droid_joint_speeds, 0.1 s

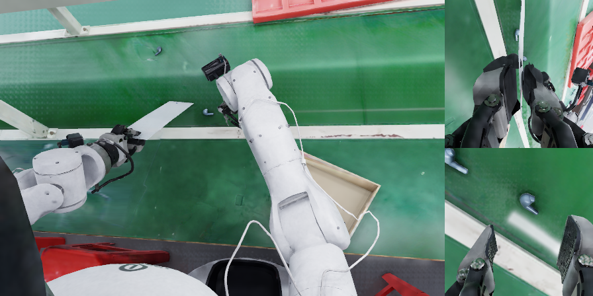R joints -36 -91 60 -54 -70 -9 74, 580 -41 59, 33 23 -92, 57 -82 0, 59. L joints 39 -30 -29 -131 -107 26 66, 429 187 195, 68 -9 -73, 72 -9 68, 1. Camera 140 -201 856, 35 23 -91, 8 -97 -21

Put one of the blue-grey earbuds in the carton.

[0.00, 0.00, 0.01, 0.00, -0.01, -0.01, 0.00, 0.52, 0.07, 0.11, 0.00, -0.17, 0.01, -0.08, 0.05, 1.00]
